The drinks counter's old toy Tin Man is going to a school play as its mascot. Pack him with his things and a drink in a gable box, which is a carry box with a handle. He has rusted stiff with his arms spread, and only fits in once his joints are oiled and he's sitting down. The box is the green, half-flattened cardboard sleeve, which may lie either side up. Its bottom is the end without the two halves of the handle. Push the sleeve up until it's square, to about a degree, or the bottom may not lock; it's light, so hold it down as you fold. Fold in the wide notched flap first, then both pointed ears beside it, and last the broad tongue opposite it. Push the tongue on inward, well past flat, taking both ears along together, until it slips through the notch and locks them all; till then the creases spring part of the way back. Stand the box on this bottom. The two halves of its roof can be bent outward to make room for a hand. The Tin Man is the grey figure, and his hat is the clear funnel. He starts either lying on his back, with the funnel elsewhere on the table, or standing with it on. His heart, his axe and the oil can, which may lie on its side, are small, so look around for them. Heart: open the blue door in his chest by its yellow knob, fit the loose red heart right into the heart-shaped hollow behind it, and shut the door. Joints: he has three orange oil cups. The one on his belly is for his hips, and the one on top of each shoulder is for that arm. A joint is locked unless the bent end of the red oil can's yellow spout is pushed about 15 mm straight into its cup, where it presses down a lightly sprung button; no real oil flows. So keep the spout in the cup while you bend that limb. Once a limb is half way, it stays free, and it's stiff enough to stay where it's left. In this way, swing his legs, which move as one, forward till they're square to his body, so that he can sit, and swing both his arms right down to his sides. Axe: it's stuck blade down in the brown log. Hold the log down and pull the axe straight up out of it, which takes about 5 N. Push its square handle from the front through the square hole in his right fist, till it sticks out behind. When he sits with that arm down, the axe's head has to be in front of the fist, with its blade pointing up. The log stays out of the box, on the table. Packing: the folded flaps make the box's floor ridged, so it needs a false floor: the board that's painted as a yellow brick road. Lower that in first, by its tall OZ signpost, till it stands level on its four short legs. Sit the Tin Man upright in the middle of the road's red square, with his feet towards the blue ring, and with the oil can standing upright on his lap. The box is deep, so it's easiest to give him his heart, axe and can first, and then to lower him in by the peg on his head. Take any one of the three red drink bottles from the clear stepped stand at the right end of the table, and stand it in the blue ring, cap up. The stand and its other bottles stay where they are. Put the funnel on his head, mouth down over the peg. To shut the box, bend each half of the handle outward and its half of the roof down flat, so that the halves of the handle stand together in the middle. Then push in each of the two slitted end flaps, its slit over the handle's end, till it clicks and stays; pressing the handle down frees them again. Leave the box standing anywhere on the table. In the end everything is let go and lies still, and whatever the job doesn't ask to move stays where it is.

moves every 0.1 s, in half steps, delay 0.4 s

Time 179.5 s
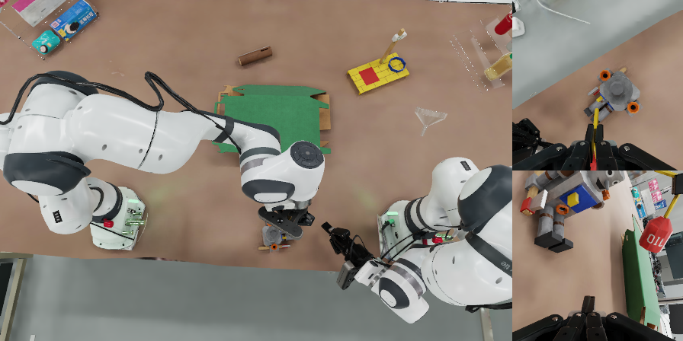C575 R558759271443541571498413549000e608617259 L527730270498594465411514543006e416622300

R498498484 L511518474428452525494
R498498484 L506518472426456520494
R498498484 L490542467435466513494
R497498486 L474568460446474509494
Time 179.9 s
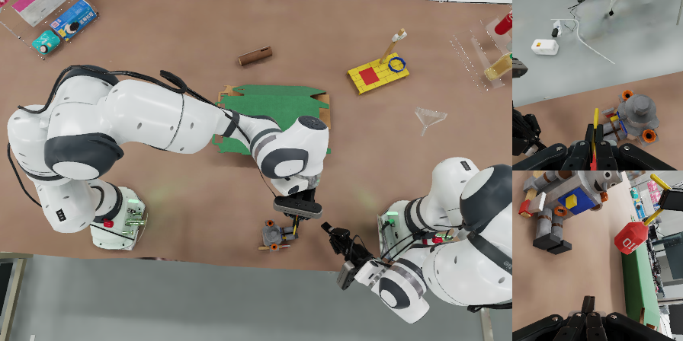C575 R558759271442541571498413549000e609617259 L531734268499577436401509513006e423629308

R498500490 L472556464465484506494
R498500495 L482534472481490505494
L490508483492496503494
L496492489
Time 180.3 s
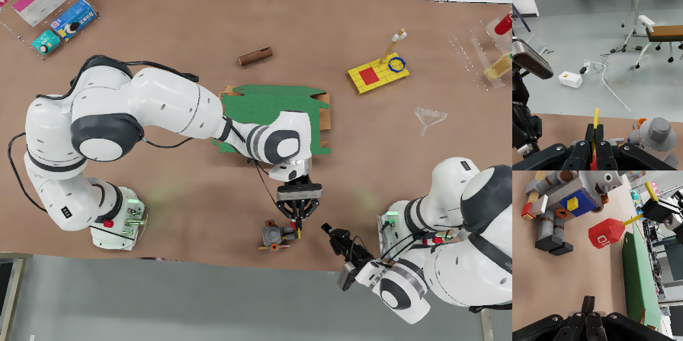C575 R558759270441541570498413549000e609616259 L532739265510551415401503490006e427635317

L497490492
L495492496
L495494496
L495494498
